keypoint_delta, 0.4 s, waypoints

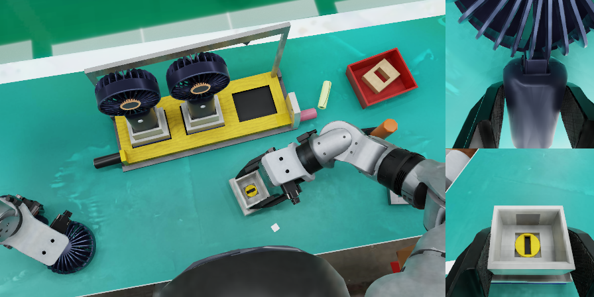R 43 696 105, -79 50 -36, -42 -1 91, 50. L -320 718 51, -10 99 4, -51 -2 -86, 40. Camera 731, 0 97 25, 100 0 0

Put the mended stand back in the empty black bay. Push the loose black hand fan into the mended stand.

R500500500482500538518500462 L501467505524501546484498476
